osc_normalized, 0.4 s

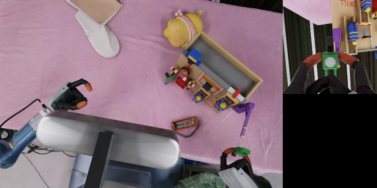R 258 -341 278, 90 -21 -37, 26 96 7, 29, tips 28 103 115, 23 127 139, 4 69 73, -14 77 67, -32 79 67. L 334 159 311, 9 -91 42, 95 -4 -30, 37, tips -17 92 121, -3 124 150, 7 71 81, 25 77 72, 45 80 77. Camera 228 -36 1111, 18 4 -98, 20 -98 0

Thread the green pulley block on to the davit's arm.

[0.082, 0.068, -0.015, -0.112, -0.214, 0.155, 1.00, 0.000, 0.000, 0.000, 0.000, 0.000, 0.000, 0.000, 0.000, 0.000, 0.000, 0.000, 0.000, 0.000, 0.000, 0.000, 0.000, 0.000, 0.000, 0.000, 0.000, 0.000, 0.18, 0.000, 0.000, 0.000, 0.000, 0.000, 0.000, 0.000, 0.000, 0.000, 0.000, 0.000, 0.000, 0.000, 0.000, 0.000]
